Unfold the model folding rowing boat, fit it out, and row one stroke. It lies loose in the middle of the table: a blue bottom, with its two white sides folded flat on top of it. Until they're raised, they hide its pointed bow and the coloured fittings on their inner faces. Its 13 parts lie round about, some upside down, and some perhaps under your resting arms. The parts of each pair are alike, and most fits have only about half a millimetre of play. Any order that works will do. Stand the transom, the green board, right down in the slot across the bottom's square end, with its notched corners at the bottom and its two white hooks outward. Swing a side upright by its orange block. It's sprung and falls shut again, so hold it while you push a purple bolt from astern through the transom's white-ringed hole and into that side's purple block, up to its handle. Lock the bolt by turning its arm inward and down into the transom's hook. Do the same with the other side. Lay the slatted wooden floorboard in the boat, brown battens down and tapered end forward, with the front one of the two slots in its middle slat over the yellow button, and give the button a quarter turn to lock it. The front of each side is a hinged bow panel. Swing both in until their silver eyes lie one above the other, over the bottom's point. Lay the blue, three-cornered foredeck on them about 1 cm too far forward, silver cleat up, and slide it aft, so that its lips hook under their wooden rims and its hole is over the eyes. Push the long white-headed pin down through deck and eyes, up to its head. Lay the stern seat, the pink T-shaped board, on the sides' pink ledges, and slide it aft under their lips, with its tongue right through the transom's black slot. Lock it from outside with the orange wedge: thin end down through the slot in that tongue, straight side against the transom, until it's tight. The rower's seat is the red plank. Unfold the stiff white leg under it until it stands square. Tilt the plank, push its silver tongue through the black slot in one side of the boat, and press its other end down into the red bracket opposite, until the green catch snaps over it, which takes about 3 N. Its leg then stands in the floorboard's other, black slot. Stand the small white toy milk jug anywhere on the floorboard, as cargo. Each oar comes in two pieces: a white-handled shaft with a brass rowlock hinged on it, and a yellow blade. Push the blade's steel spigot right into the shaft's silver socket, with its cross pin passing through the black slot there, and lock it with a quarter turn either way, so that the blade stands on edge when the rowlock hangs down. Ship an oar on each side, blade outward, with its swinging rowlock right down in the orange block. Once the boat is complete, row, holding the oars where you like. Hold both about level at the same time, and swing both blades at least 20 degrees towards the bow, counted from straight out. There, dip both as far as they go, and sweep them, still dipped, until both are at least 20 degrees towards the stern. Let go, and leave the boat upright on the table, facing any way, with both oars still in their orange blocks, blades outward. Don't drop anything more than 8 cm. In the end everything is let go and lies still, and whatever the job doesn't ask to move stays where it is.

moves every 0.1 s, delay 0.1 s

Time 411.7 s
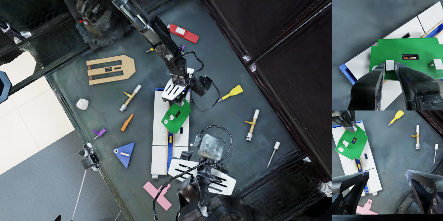C585 R527649231527590533406516531065 L511693277515583447453459422012

L477493530503494513490
L477493531503494513490
L476494530503494514490
L477495528502494513490
L481496524502495511490
